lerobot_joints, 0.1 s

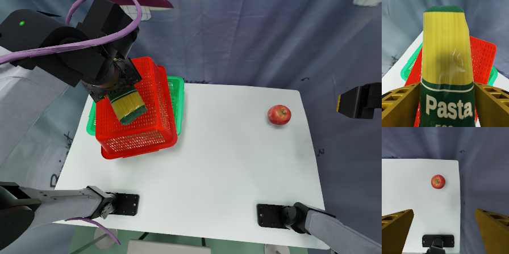R joints -14 78 98 -84 -6 -12, 275 -358 304, 45 1 -89, 0 -100 -1, 93. L joints -25 93 100 -80 -30 -57, 338 242 265, 44 34 -83, 59 -80 -2, 74. Camera 93 6 612, 34 5 -94, 7 -100 -3
{"right_j1.pos": -13.6, "right_j2.pos": 77.9, "right_j3.pos": 97.9, "right_j4.pos": -83.8, "right_j5.pos": -6.5, "right_j6.pos": -12.0, "right_grip.pos": 100, "left_j1.pos": -25.4, "left_j2.pos": 93.5, "left_j3.pos": 100.0, "left_j4.pos": -79.6, "left_j5.pos": -30.1, "left_j6.pos": -56.8, "left_grip.pos": 79}

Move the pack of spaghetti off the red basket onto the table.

{"right_j1.pos": -13.6, "right_j2.pos": 77.9, "right_j3.pos": 97.9, "right_j4.pos": -83.8, "right_j5.pos": -6.5, "right_j6.pos": -12.0, "right_grip.pos": 100, "left_j1.pos": -25.4, "left_j2.pos": 93.0, "left_j3.pos": 100.0, "left_j4.pos": -79.3, "left_j5.pos": -30.0, "left_j6.pos": -56.9, "left_grip.pos": 36}
